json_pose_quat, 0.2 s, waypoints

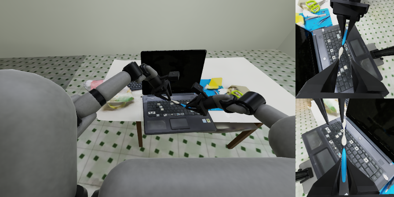R 462 -149 83, 36 65 -67, 87 -50 -1, 13. L 491 -51 125, -21 -64 -74, -95 30 0, 32. Base. Camera 64 59 551, 70 0 -72, 0 -100 0
{"right": {"position": [0.462, -0.149, 0.083], "rotation": [0.209, -0.792, -0.455, -0.349], "gripper": 0.013}, "left": {"position": [0.491, -0.051, 0.125], "rotation": [0.294, 0.551, -0.752, 0.213], "gripper": 0.032}, "base": [0.000, 0.000, 0.000]}

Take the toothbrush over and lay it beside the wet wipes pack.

{"right": {"position": [0.462, -0.140, 0.084], "rotation": [0.217, -0.778, -0.482, -0.340], "gripper": 0.000}, "left": {"position": [0.492, -0.057, 0.126], "gripper": 0.031}}
